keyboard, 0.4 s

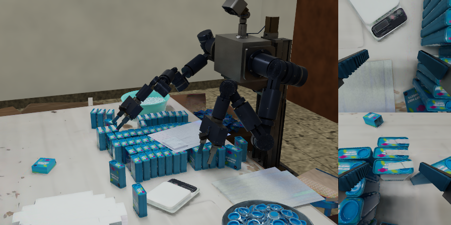R -279 748 1867, -66 71 -26, -36 0 93, 91. L 152 730 1460, -28 95 -10, -32 0 95, 91. Camera 864, 0 34 94, 100 0 0

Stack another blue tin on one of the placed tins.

R> a2 f3 s1 L> x1
